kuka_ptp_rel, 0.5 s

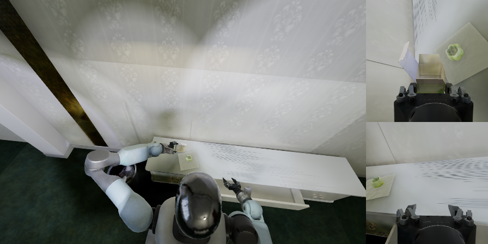R joints -105 60 51 126 41 -31 -11, 359 -290 393, 77 28 -57, 19 -96 -21, 74. L joints -37 -34 90 -104 -24 15 14, 555 123 436, 51 -45 -73, -78 10 -61, 57. Camera -76 48 1556, 63 4 -77, 10 -99 3

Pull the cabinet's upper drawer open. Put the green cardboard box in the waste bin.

R: PTP_REL {A1 10.15, A2 -6.60, A3 -10.05, A4 -0.62, A5 7.92, A6 -1.29, A7 7.67}
R: GRIP(81.9)
L: PTP_REL {A1 -0.11, A2 0.00, A3 0.12, A4 -0.07, A5 0.01, A6 -0.13, A7 0.00}
L: GRIP(51.9)
